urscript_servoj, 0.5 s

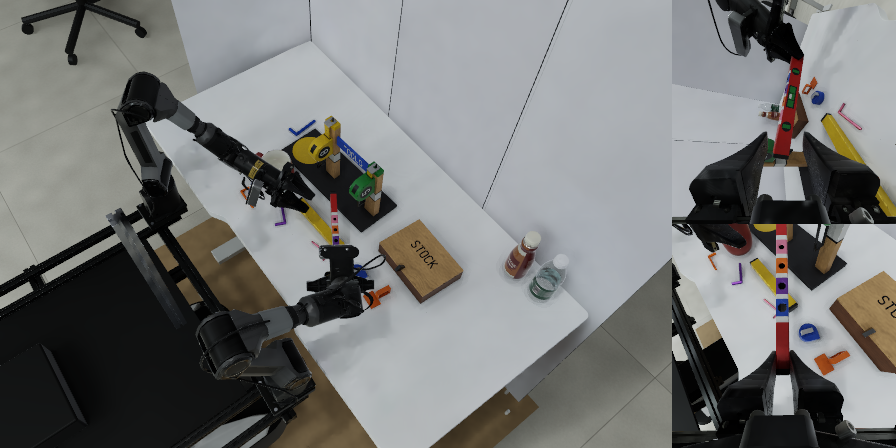R joints -4 61 -32 40 58 -82, 197 -209 110, 29 52 -80, 84 -54 -5, 15. L joints -37 88 -32 43 -48 52, 247 -9 141, 38 -90 -21, -31 9 -95, 43. Camera -151 -672 1291, 31 42 -85, 81 -59 0
servoj([-0.0671, 1.0680, -0.5623, 0.7029, 1.0046, -1.4384]) # right
rq_move(217) # right
servoj([-0.6443, 1.5445, -0.5542, 0.7430, -0.8323, 0.9060]) # left
rq_move(145) # left

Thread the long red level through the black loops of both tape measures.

servoj([-0.4027, 1.0620, -0.5815, 0.6410, 1.0871, -1.8260]) # right
rq_move(255) # right
servoj([-0.6955, 1.5107, -0.5141, 0.5428, -0.7610, 0.7561]) # left
rq_move(143) # left
